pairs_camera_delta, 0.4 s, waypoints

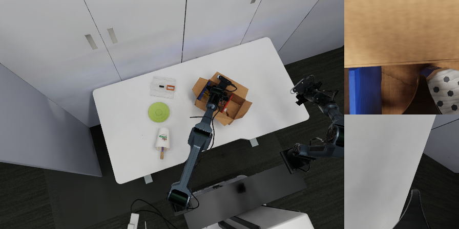R 673 -125 1298, 10 -29 95, 62 -73 -29, 54. L 271 -127 1477, 23 -10 97, 83 54 -14, 45. Camera 1455, 0 -28 -96

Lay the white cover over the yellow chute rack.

R: grip=+1 | L: position x=-3 y=+2 z=+4 rotation rx=-1.0 ry=+0.4 rz=-0.7 grip=+9
